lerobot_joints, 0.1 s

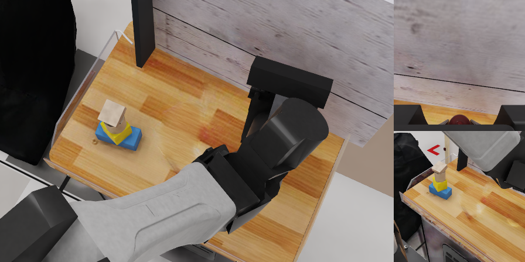R joints -26 86 37 15 -26 -18, 367 -108 80, 86 7 -50, 9 -100 3, 28. Camera 56 -129 791, 31 16 -94, 44 -90 0
{"j1.pos": -25.7, "j2.pos": 85.6, "j3.pos": 37.1, "j4.pos": 14.6, "j5.pos": -25.7, "j6.pos": -18.1, "grip.pos": 38}

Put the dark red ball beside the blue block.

{"j1.pos": -23.5, "j2.pos": 79.9, "j3.pos": 29.7, "j4.pos": 13.1, "j5.pos": -31.1, "j6.pos": -22.4, "grip.pos": 15}
